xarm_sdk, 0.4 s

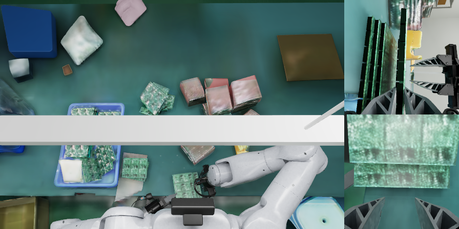R 183 -89 63, -4 22 -97, 99 16 0, 30. L 125 40 50, 53 -83 -18, 9 -15 98, 7. Camera 52 45 1311, 36 1 -93, 1 -100 -1
right.set_servo_cartesian([182.6, -88.8, 62.6, -179.9, -12.9, 99.4])
right.set_gripper_position(313)
left.set_servo_cartesian([125.4, 40.0, 50.1, 100.2, -0.1, 32.8])
left.set_gripper_position(72)

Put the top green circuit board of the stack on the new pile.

right.set_servo_cartesian([182.7, -88.9, 62.6, -180.0, -13.0, 99.3])
right.set_gripper_position(309)
left.set_servo_cartesian([126.2, 39.4, 55.5, 100.1, 0.0, 33.1])
left.set_gripper_position(0)
